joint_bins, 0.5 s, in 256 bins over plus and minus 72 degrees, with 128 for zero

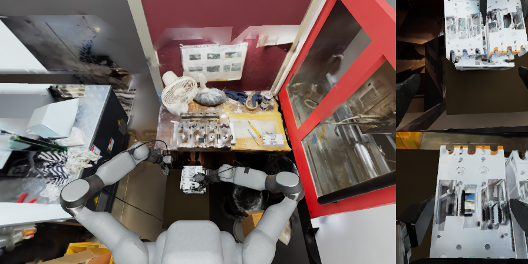R joints 23 50 -92 98 59 -8 -23, 389 40 -72, -1 66 -75, 100 2 0, 82. L joints -45 -37 98 -92 -54 11 51, 471 158 36, 1 -51 -86, -100 -1 0, 99. Camera 65 -26 1229, 49 3 -87, 1 -100 -2

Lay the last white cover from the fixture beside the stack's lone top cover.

137 122 130 136 132 121 124 210 128 128 128 128 128 128 128 255
